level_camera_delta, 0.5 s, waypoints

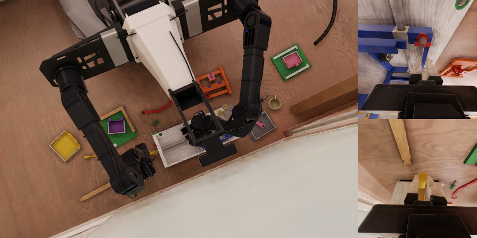R -132 1446 48, 20 98 8, -36 0 93, 18. L 127 1448 191, 24 97 9, -38 1 92, 8. Camera 1494, 0 99 15, 100 0 0

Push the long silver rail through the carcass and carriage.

R506499501500500499487 L499500501499500501492
